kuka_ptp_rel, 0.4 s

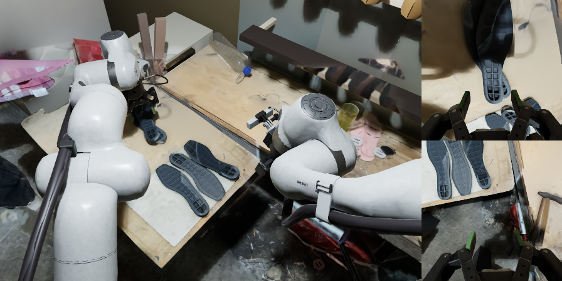R joints 43 -14 -20 -144 -5 142 -9, 449 -106 231, 17 11 -98, 61 -79 2, 66. L joints 0 53 4 -64 -9 110 -13, 743 309 95, -10 -10 -99, 35 -93 6, 71. Camera -29 80 1087, 55 -1 -83, -3 -100 0

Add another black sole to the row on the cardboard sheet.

R: PTP_REL {A1 -0.53, A2 -1.57, A3 -0.48, A4 -0.64, A5 -0.33, A6 -0.38, A7 -0.64}
R: GRIP(65.3)
L: PTP_REL {A1 0.05, A2 0.14, A3 -0.10, A4 0.13, A5 0.08, A6 0.02, A7 -0.08}
L: GRIP(71.3)
